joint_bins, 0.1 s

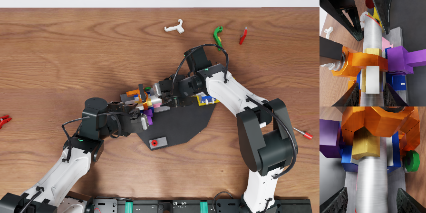R joints 22 118 78 -32 -44 -79, 359 14 69, -4 72 -69, 96 23 18, 50. L joints -14 75 25 12 24 65, 307 101 103, 59 -58 -56, -76 -19 -62, 26. Camera 41 24 908, 32 0 -95, 0 -100 0

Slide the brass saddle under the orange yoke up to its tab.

128 128 128 128 128 128 28 128 128 127 130 128 128 0
